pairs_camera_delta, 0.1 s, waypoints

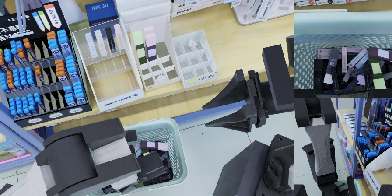R 118 33 609, -96 18 21, -9 -93 36, 31. L -66 220 961, -13 -8 99, 98 -17 12, 20. Camera 775, 0 -37 -93

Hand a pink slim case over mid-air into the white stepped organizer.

R: position x=+0 y=+1 z=+1 rotation rx=-0.1 ry=+0.6 rz=+0.4 grip=+1 | L: position x=-9 y=-22 z=+62 rotation rx=+12.0 ry=-0.6 rz=-0.2 grip=+1
